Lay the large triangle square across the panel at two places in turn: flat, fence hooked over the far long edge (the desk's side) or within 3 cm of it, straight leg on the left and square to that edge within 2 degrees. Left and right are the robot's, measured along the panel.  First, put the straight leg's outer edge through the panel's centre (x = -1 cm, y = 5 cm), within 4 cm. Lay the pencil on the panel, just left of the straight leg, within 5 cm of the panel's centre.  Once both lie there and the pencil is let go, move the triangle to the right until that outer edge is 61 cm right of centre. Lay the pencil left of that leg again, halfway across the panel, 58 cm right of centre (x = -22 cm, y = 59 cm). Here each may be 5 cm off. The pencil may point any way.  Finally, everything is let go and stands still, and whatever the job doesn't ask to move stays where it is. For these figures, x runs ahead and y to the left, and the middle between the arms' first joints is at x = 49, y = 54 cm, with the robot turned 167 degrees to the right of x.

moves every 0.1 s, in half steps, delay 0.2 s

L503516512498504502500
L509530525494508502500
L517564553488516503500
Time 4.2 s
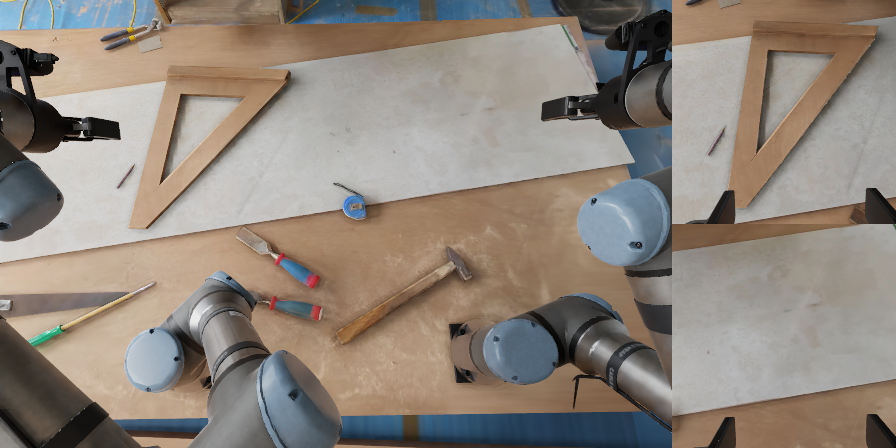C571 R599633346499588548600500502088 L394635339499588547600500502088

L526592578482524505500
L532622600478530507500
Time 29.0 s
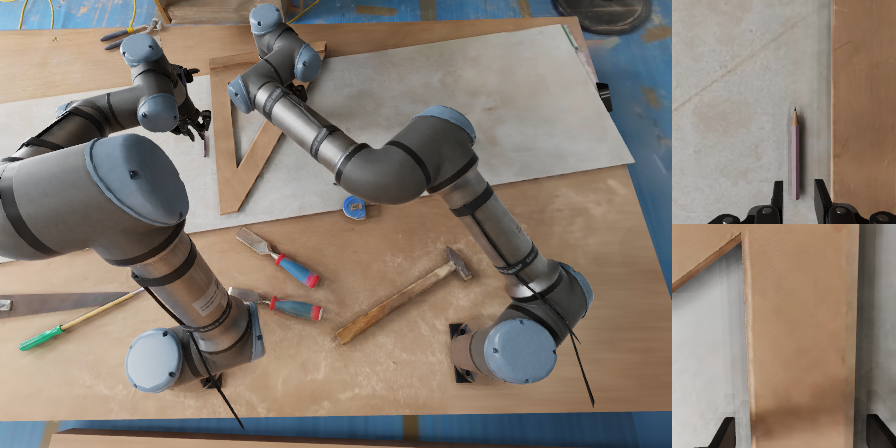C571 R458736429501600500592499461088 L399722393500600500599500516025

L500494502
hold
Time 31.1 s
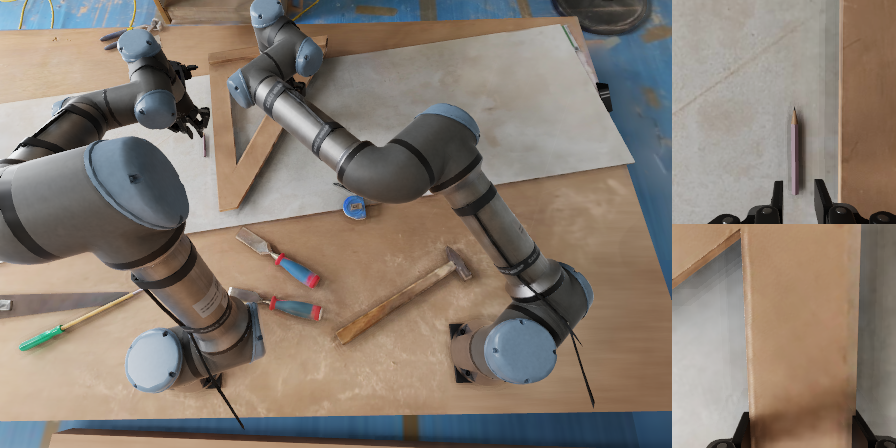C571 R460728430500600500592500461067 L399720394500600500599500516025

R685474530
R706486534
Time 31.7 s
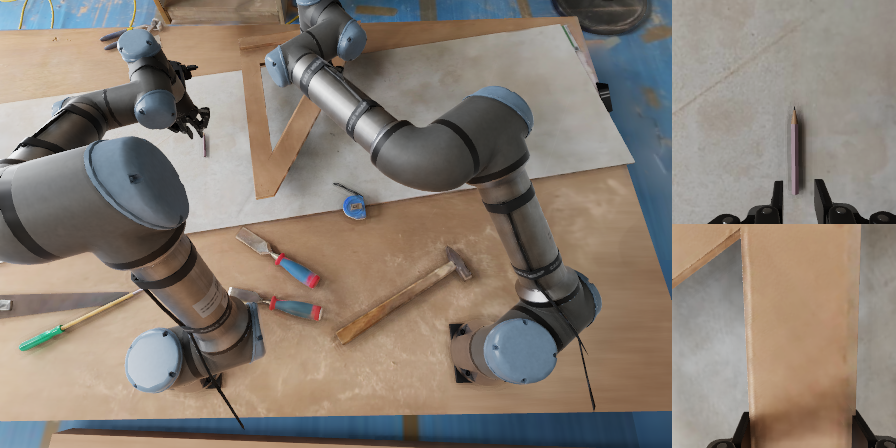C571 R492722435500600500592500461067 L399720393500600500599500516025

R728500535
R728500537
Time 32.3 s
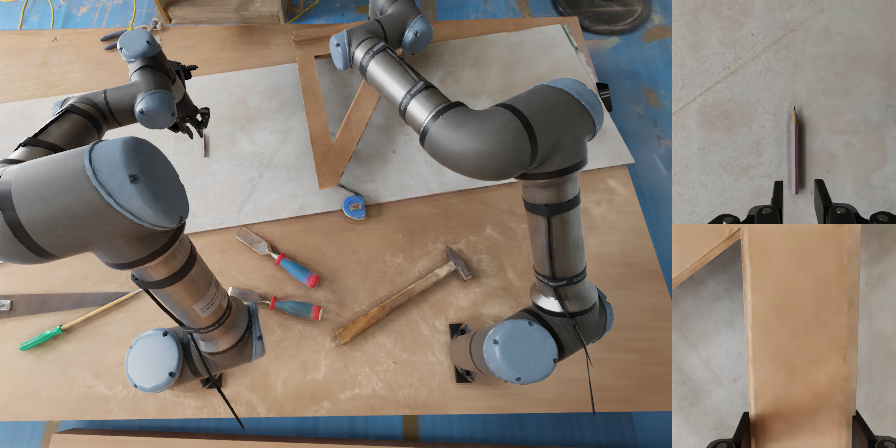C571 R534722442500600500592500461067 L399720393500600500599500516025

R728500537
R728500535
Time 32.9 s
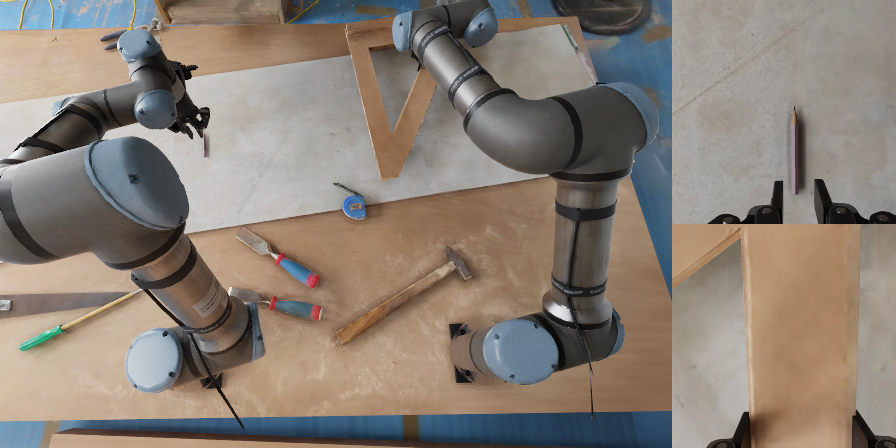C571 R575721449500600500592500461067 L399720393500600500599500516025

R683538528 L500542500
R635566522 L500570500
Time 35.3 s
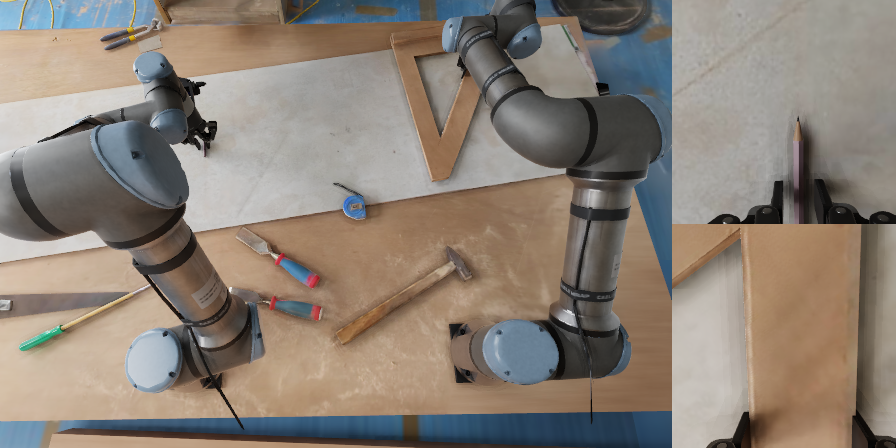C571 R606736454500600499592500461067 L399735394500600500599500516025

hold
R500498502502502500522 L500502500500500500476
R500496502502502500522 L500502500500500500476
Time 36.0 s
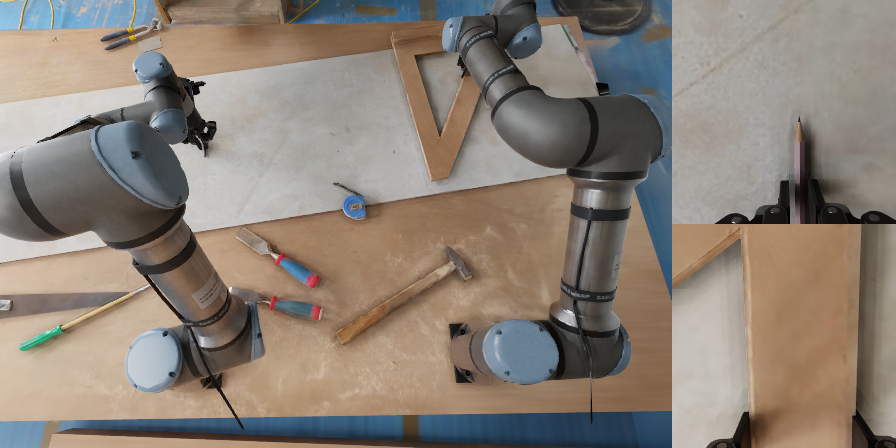C571 R606735455500600501592500461081 L399735394500600500599500516005

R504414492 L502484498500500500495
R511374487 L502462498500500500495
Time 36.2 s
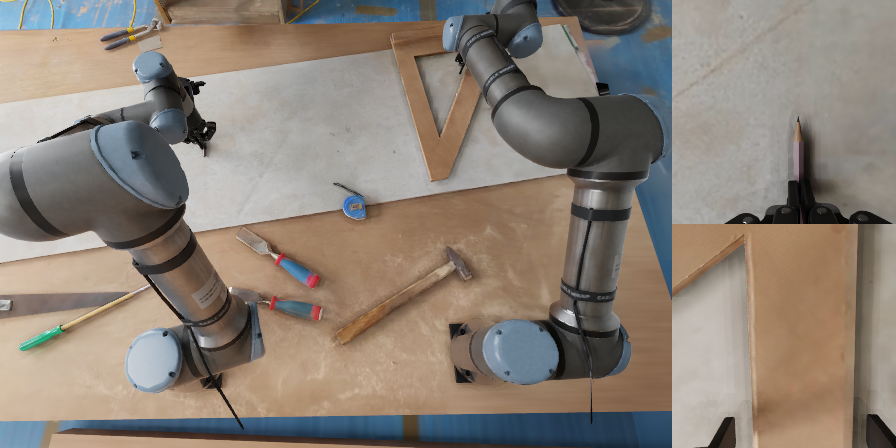C571 R606734454500600500592500461088 L399735394500600500599500516005

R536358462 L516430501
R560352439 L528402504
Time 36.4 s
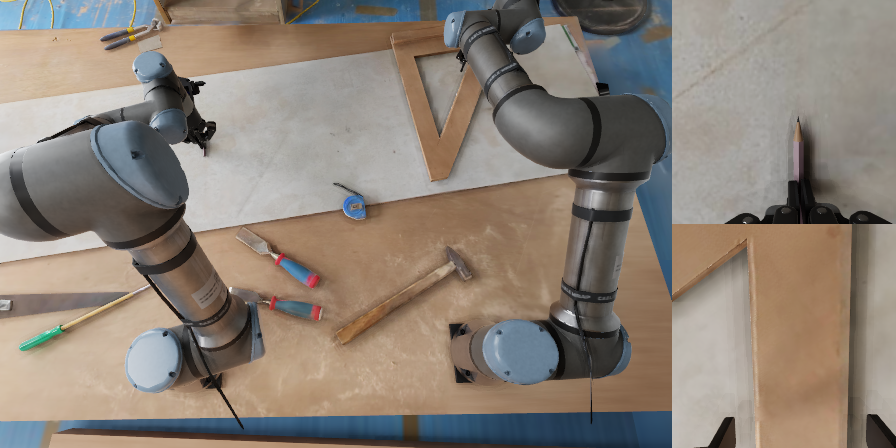C571 R607728454500600500592500461088 L399734394500600500599500516005

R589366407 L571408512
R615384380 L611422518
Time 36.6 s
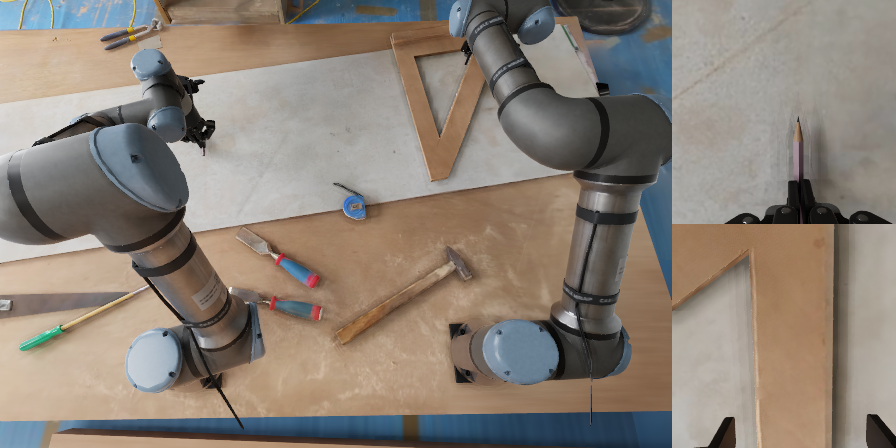C571 R609719452500600500592500460088 L400730394500600500599500516005

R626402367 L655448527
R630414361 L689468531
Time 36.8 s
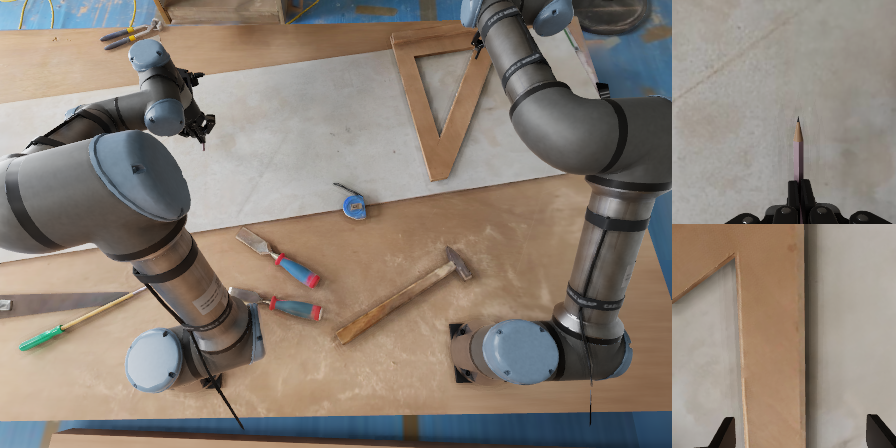C571 R615710447500600500592500460088 L404724394500600500599500516005

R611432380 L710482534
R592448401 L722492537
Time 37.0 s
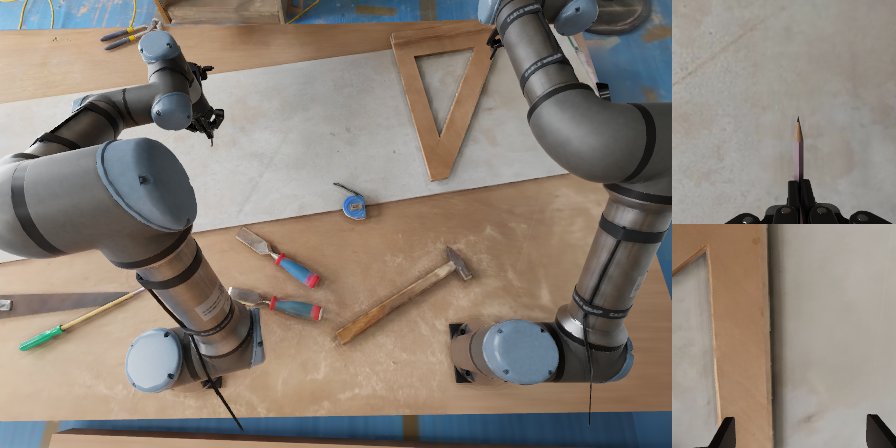C571 R622704438500600500592500460088 L413721396500600500599500516005

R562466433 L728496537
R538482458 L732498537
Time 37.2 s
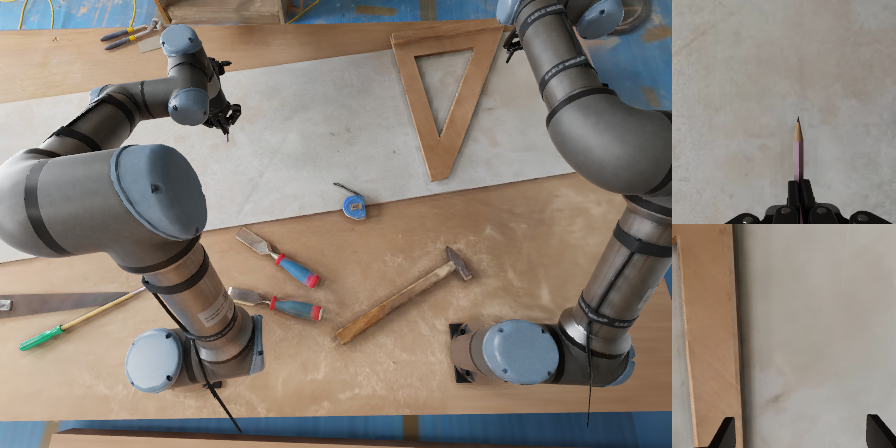C571 R629700431500600500592500460088 L426720398500600500599500516005

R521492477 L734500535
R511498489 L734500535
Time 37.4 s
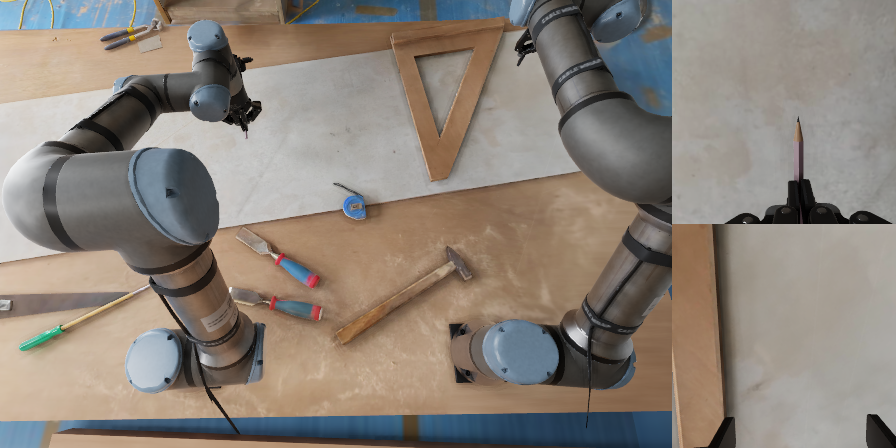C571 R633698428500600500592500460088 L440720401500600500599500516005

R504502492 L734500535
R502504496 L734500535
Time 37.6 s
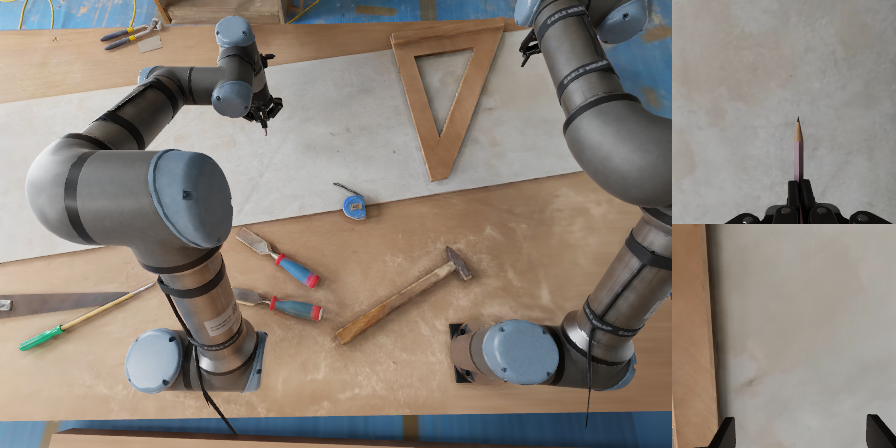C571 R634697427500600500592500460088 L454720403500600500599500516005

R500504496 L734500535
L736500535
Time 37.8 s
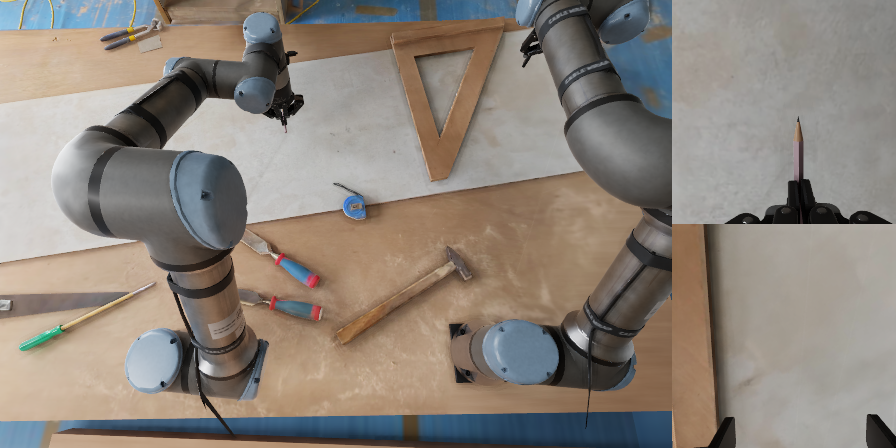C571 R634697426500600500592500460088 L468720406500600500599500516005

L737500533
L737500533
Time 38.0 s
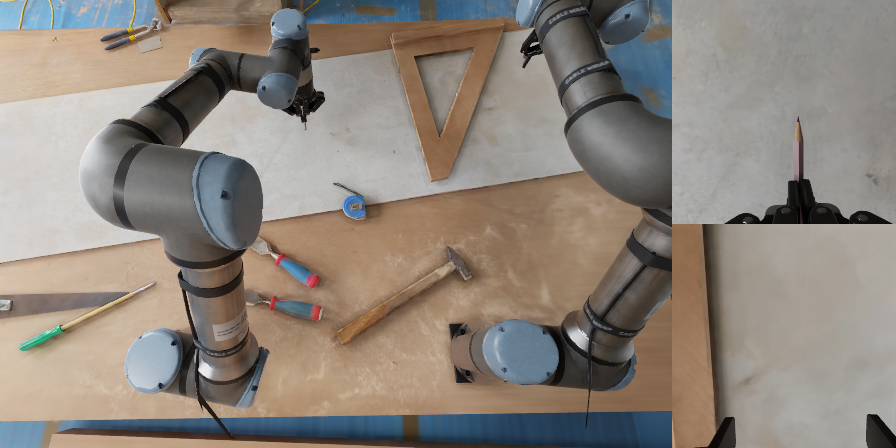C571 R634697426500600500592500461088 L482720408500600500599500516005

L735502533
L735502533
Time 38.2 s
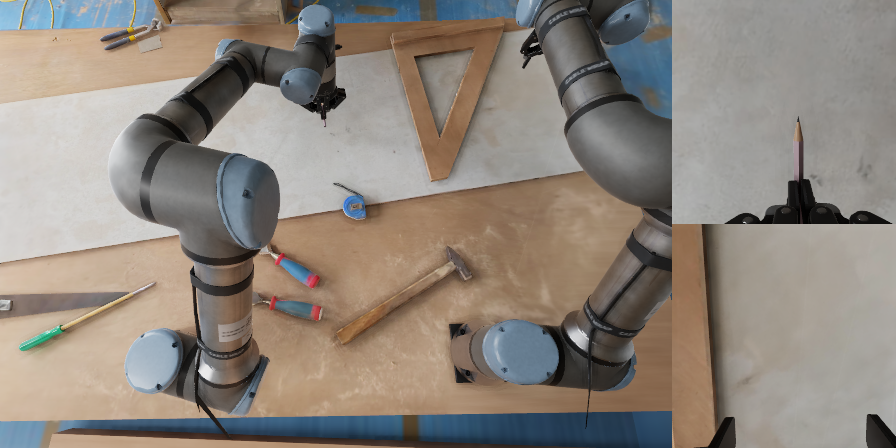C571 R634697426500600500592500461088 L496720410500600500599500516005

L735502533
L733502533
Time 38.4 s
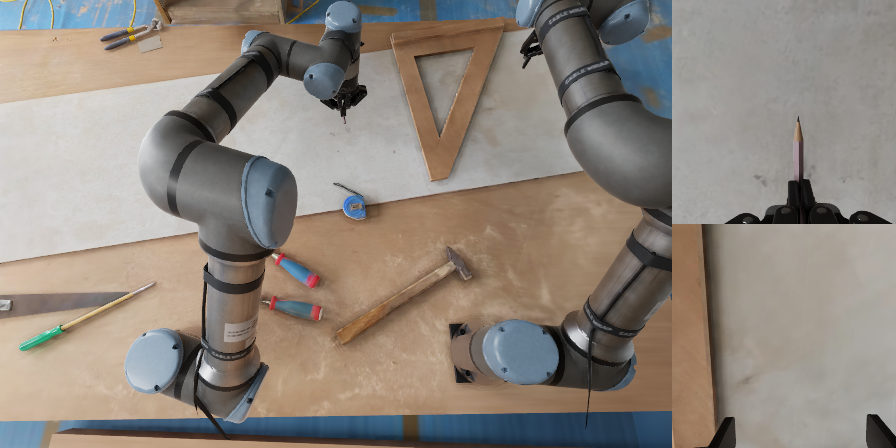C571 R634697426500600500592500461088 L510720413500600500599500516005

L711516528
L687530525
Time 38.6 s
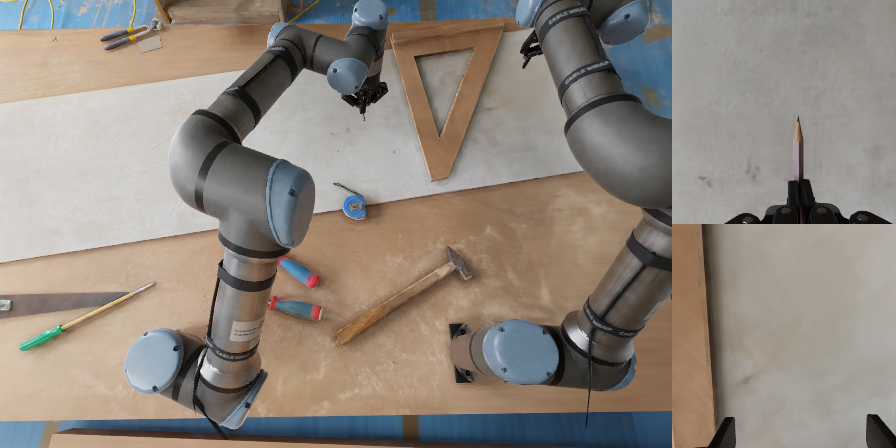C571 R634697426500600500592500461088 L524720415500600500599500516005

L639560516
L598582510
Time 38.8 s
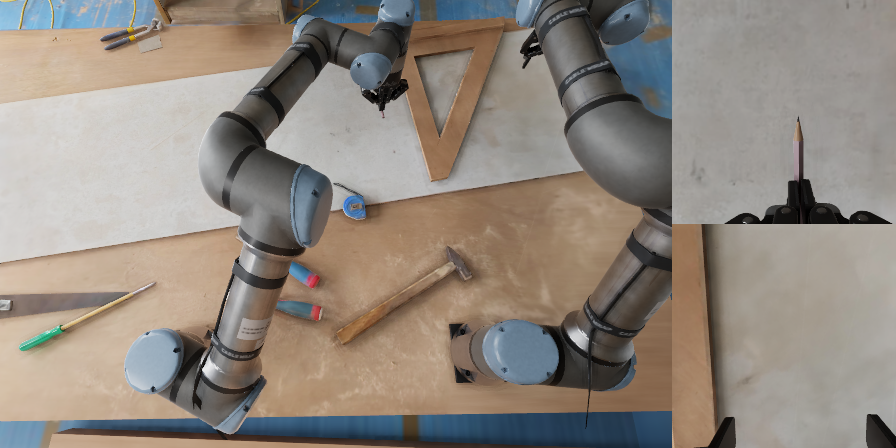C571 R634697426500600500592500461088 L536721418500600500599500516005

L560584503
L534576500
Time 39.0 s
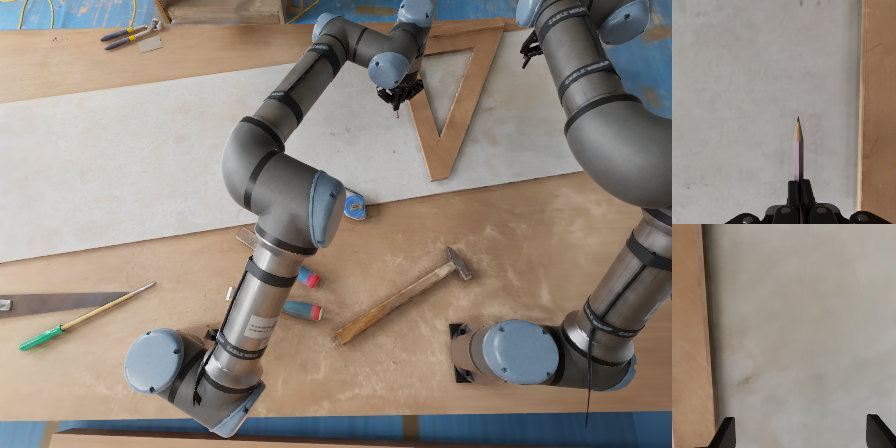C571 R634697426500600500592500461088 L544725419500600500599500516005

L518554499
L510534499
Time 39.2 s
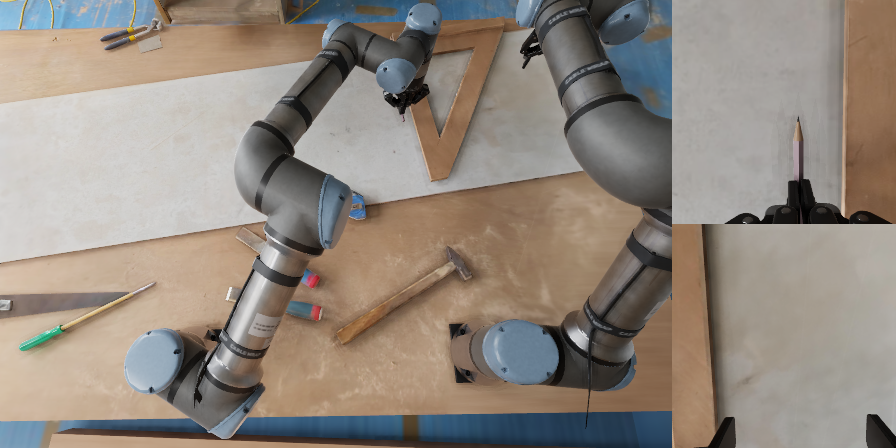C571 R634697426500600500592500461088 L547730419500600500599500516005

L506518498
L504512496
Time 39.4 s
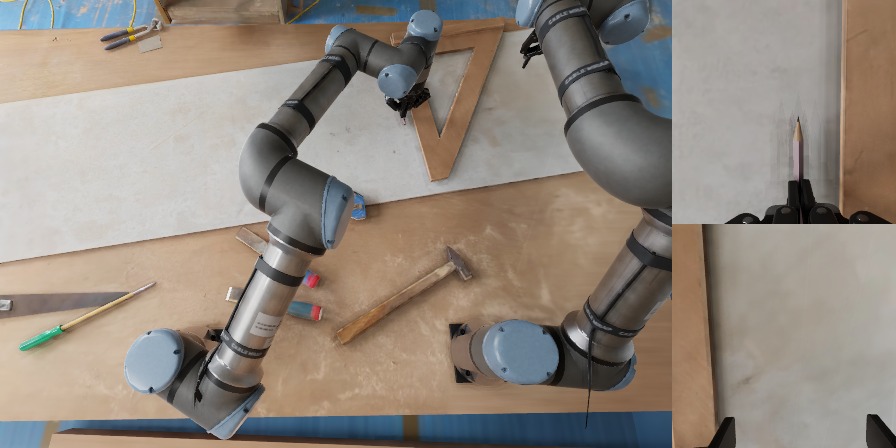C571 R634697426500600500592500461088 L548733419500600501599500516005

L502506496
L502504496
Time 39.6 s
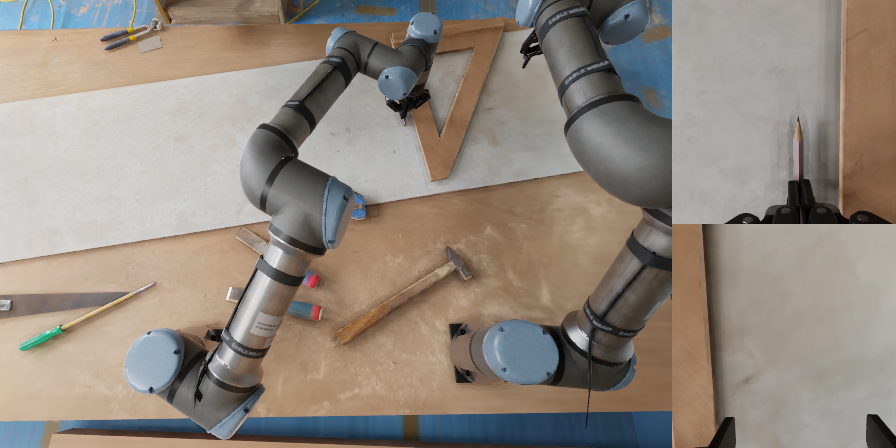C571 R634697426500600500592500461088 L548734419500600501599500516005

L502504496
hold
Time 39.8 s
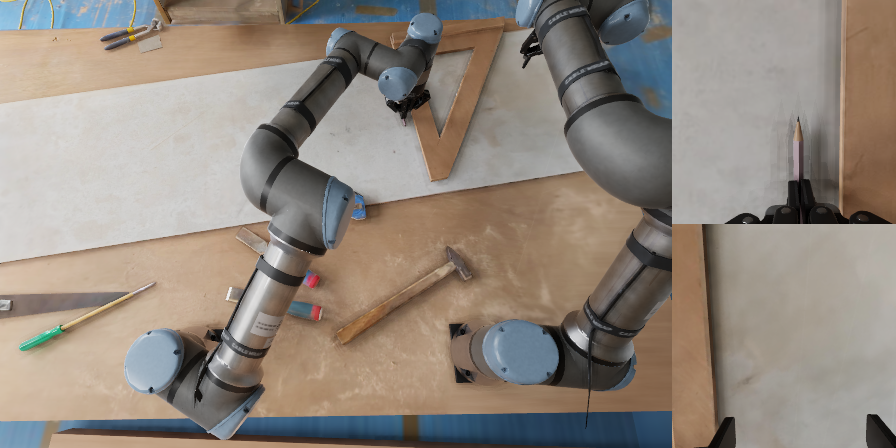C571 R634697426500600500592500461088 L548734419500600500599500516005

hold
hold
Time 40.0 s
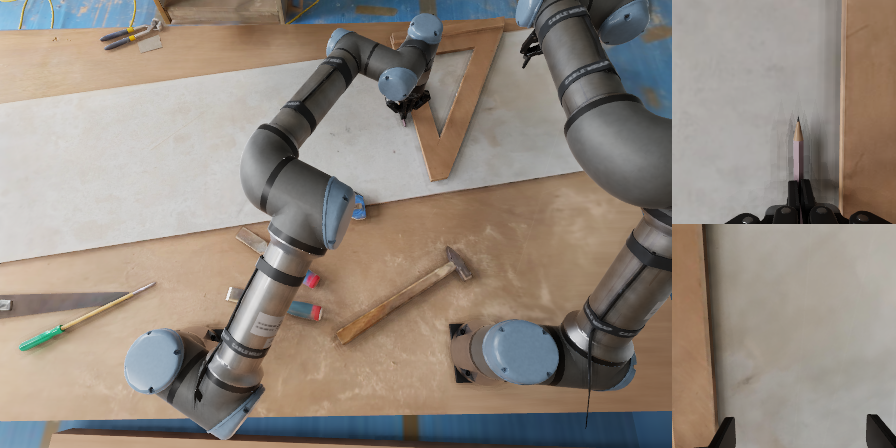C571 R634697426500600500592500461088 L549734419500600500599500516005

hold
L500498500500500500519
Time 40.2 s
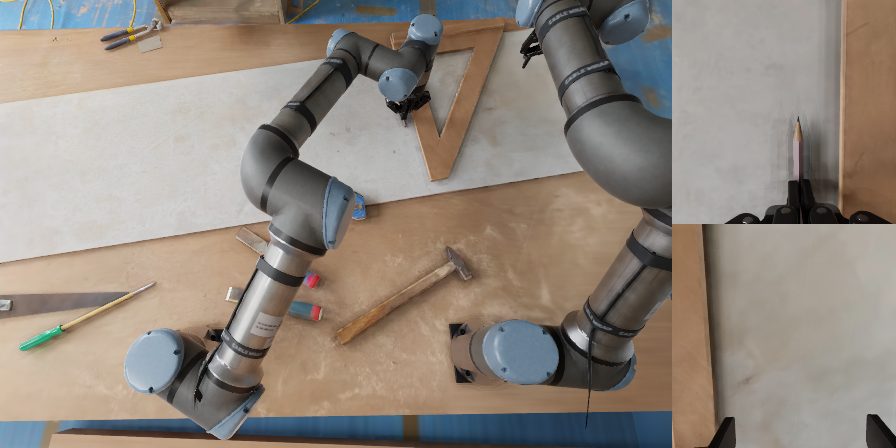C571 R634697426500600500592500461088 L549734419500600500599500516005

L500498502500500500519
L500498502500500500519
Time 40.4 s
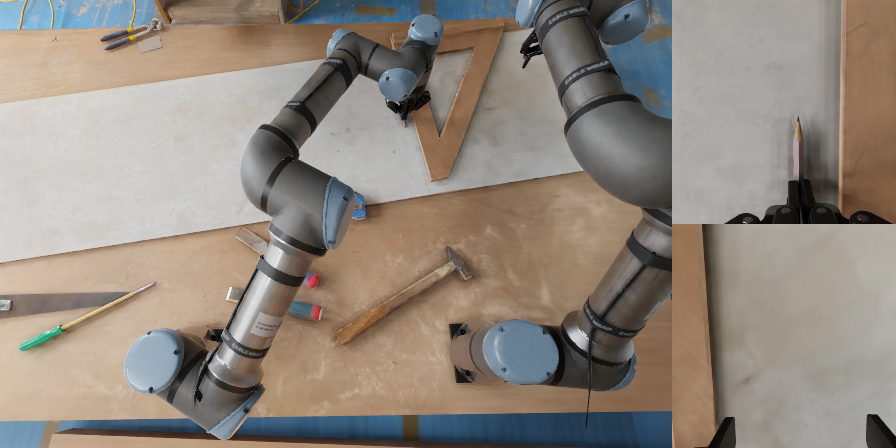C571 R634697426500600500592500461088 L549734419500600500599500516005

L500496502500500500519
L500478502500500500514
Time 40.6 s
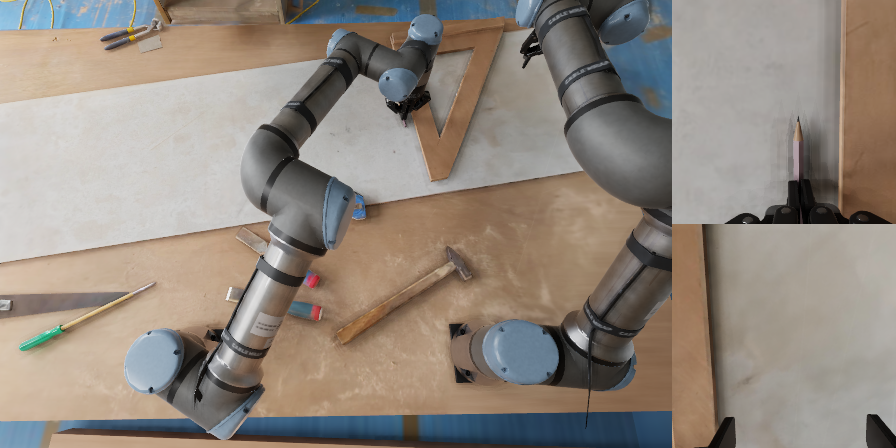C571 R634697426500600500592500461088 L549734419500600500599500516010

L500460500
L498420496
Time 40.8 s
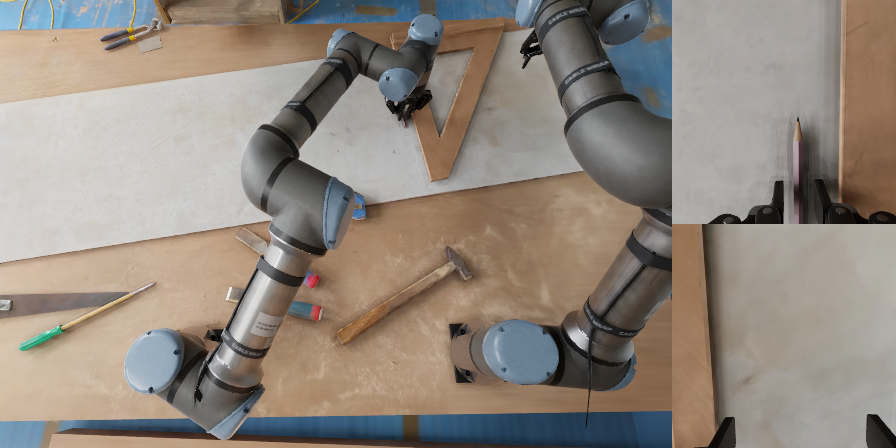C571 R634697426500600500592500461088 L549734419500600500599500516024

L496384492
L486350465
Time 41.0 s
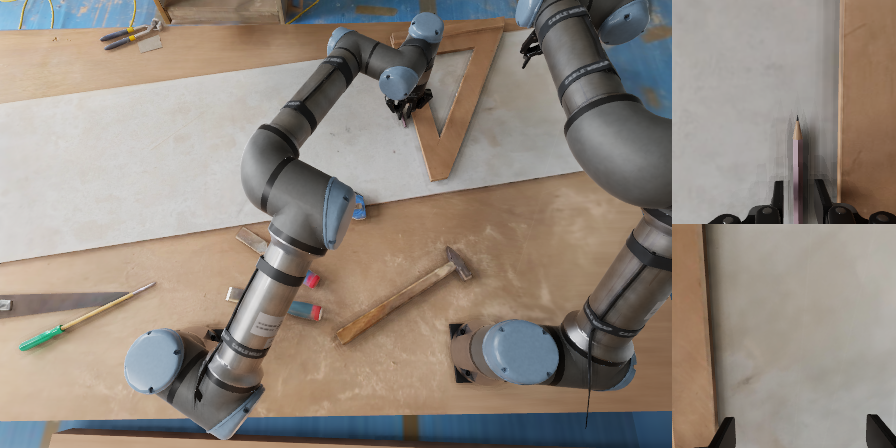C571 R634697426500600500592500461088 L549732418500600500599500516024

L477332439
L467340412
